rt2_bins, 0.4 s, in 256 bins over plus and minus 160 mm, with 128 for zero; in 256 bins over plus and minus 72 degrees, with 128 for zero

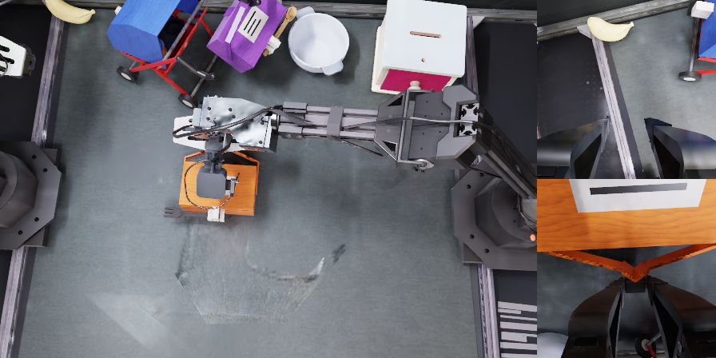R 123 66 40, 18 -1 -98, 3 100 0, 20. L 207 412 162, 46 -11 -88, -24 -97 -1, 33. Camera -196 -25 939, 26 0 -97, 4 -100 1

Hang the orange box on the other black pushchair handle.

0 118 128 160 127 84 128 255 128 128 128 128 128 128 116
